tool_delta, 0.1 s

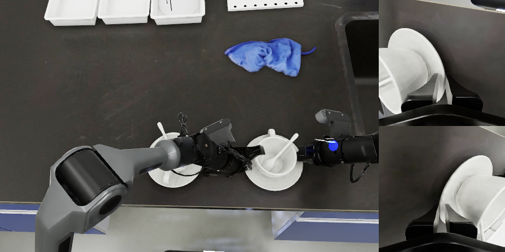R 223 829 303, -60 78 20, -80 -59 -11, 10. L 80 829 280, 53 84 11, -83 54 -13, 11. Camera 853, -7 90 43, 100 7 0

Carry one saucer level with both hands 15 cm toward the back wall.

R492511485499499499494 L495484482502500501489
